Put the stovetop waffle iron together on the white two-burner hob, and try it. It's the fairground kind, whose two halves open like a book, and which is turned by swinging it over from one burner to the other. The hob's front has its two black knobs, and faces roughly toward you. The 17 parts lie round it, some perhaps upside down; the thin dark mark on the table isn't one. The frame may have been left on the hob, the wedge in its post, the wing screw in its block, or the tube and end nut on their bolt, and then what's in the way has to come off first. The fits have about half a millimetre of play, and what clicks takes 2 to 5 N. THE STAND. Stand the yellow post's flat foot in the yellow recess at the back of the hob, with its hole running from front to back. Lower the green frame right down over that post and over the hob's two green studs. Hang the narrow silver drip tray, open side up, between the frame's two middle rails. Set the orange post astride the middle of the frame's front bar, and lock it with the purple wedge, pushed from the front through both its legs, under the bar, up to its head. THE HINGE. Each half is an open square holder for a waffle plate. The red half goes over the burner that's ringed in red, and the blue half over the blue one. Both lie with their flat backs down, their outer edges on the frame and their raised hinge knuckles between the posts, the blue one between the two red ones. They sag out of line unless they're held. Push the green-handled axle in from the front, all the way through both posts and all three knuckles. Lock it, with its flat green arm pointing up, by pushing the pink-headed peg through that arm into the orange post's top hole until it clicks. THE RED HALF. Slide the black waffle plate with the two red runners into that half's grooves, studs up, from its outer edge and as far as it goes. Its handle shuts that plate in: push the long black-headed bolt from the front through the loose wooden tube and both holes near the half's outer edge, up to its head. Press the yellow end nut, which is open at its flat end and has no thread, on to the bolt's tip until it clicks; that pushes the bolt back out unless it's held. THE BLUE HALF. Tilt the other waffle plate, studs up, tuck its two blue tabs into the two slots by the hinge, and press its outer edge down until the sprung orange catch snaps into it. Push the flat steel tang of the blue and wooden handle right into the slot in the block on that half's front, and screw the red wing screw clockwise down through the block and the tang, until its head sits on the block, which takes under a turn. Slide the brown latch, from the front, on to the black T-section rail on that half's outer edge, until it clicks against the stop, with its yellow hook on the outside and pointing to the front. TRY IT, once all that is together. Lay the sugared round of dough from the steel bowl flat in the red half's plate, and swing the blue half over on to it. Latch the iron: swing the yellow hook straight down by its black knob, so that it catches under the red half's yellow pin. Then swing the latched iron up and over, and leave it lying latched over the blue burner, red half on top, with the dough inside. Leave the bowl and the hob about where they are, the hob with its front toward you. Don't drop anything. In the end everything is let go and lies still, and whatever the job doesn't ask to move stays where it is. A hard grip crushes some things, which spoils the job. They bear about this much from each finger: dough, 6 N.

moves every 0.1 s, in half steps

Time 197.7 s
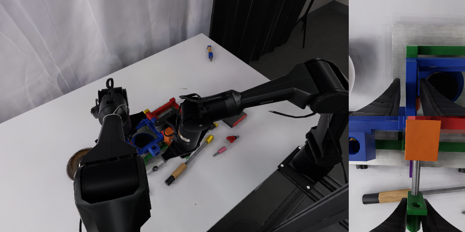C552 R506657334492599510578500563016 L459657346493599511577498564023

R494502505507500508490 L506446499
R494502505507500508490 L504454505
R490500510508498509490 L504470508
R486500515510498510490 L503482510
R484500521508498509490 L501486508
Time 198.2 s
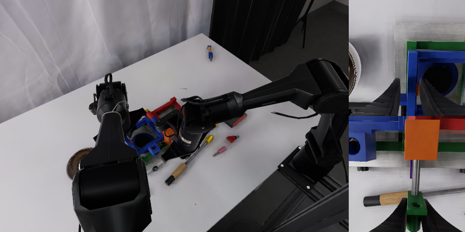C552 R506657333490599512579501561016 L460652346493599511577498564023

R482498527508498506490 L501486508
R482498527508498506490 L501486508
R477498530508498506490 L501488508
R475498534508498506490 L501492506
R471498538507498508490 L500496503
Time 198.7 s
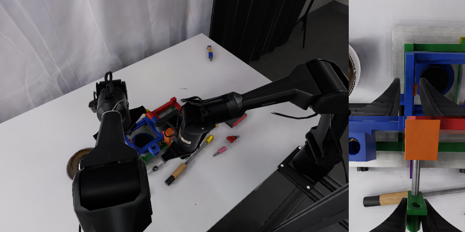C552 R505657333491599512579500561016 L460650347492599513577498563023

R469498542507498508490
R469498542507498508490
R470498540508498509490
R470500540508498509490
R472500537507498510490
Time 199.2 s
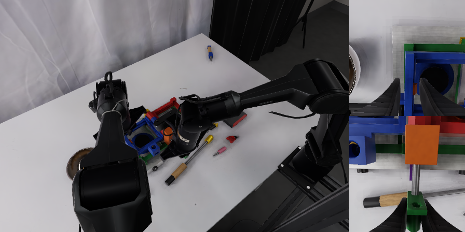C552 R505657334491599511579500561016 L460650347492599513577498563023

R472500537507498510490
R474500535508498509490
R474500535508498509490
R475500534508498509490
R475500534508498509490
R475500534508498509490
R475500534508498509490
R475500534508498509490
R475500534508498509490
R475500534508498509490
R475500534508498509490
R475498534508498509490
R475500534508498509490
R479500524508498509490
R484498518510496510490
R488500513510496510490
